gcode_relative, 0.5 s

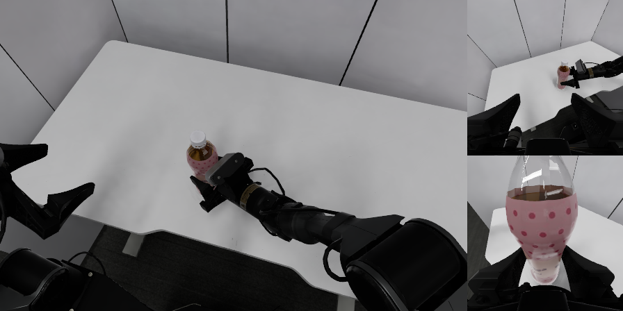R 298 106 101, 40 84 -36, 90 -43 0, 61. L 141 257 310, 80 -26 -54, -35 -93 -8, 95. Camera 20 -39 696, 48 14 -86, 28 -96 0

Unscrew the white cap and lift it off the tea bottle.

T1 G91 G1 X44.8 Y-43.4 Z-1.5 A-0.4 B0.1 C-0.2 S19.8
T2 G91 G1 X29.6 Y-25.9 Z17.3 A2.2 B3.2 C-9.5 S86.1
